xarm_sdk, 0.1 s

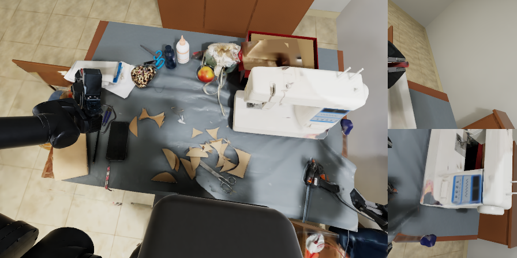R 238 -475 211, 80 21 -57, 24 -97 -2, 107. L 473 483 188, 79 57 -24, 37 -74 -56, 7. Camera 163 29 796, 27 4 -96, 15 -99 0
right.set_servo_cartesian([237.6, -475.1, 211.4, -178.4, -55.2, 12.6])
right.set_gripper_position(850)
left.set_servo_cartesian([473.3, 483.5, 188.3, -112.7, -52.4, -35.9])
left.set_gripper_position(53)

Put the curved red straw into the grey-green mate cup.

right.set_servo_cartesian([237.5, -475.0, 211.3, -178.4, -55.2, 12.5])
left.set_servo_cartesian([476.7, 489.0, 189.0, -110.4, -51.8, -38.2])
left.set_gripper_position(0)
